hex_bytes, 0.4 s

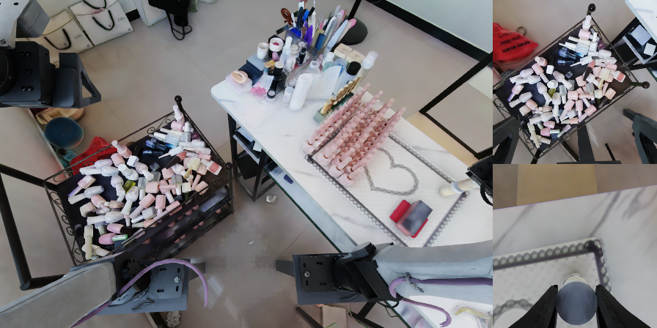R 584 450 169, 47 83 28, 51 0 -86, 29. L -275 249 223, 0 90 44, 100 -1 3, 90. Camera 665, 3 91 41, 100 -3 0

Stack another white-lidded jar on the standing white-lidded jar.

7FA7FA7FB800800800FFF800800800800800800000
